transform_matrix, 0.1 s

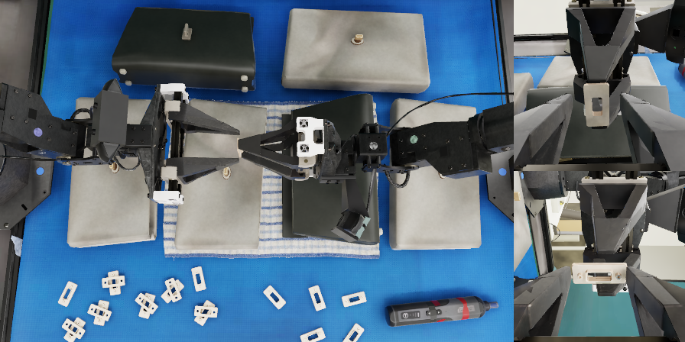R -8 30 200, -2 100 -2, -1 2 100, 38. L -3 53 209, -1 -100 -2, -100 1 -1, 33. Camera -159 12 778, 21 1 -98, 1 -100 -1
right matrix: -1.000 -0.006 -0.015 -0.008 -0.015 0.023 1.000 0.030 -0.006 1.000 -0.023 0.200; gripper: 0.038
left matrix: -0.007 -1.000 -0.005 -0.003 -0.017 0.005 -1.000 0.053 1.000 -0.007 -0.017 0.209; gripper: 0.033

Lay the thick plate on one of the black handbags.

right matrix: -1.000 -0.007 -0.016 -0.008 -0.016 0.023 1.000 0.030 -0.007 1.000 -0.024 0.200; gripper: 0.027
left matrix: -0.010 -1.000 -0.009 -0.004 -0.027 0.009 -1.000 0.050 1.000 -0.010 -0.027 0.206; gripper: 0.032
